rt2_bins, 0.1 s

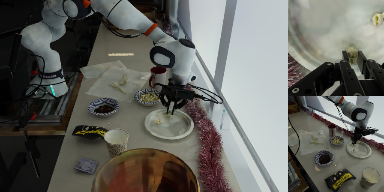R 613 -295 36, -14 4 -99, -97 19 15, 20. Camera 463 -1282 738, 2 85 -53, 100 -3 0

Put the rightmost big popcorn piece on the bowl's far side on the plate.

0 128 128 128 128 128 128 196
